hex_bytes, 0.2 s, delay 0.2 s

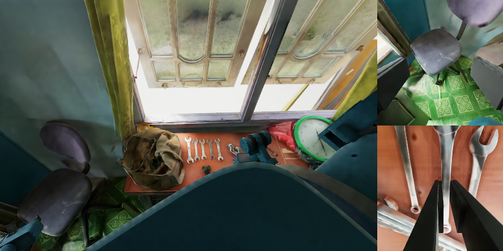R 283 847 393, 0 100 0, -100 0 -3, 9. L -649 807 150, -43 68 59, 82 2 57, 72. Base. Head -33 50. Camera 874, 0 77 64, 100 0 0

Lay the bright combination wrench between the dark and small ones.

8127ED81780980B7F5AFF800800800800800800000800800800800800
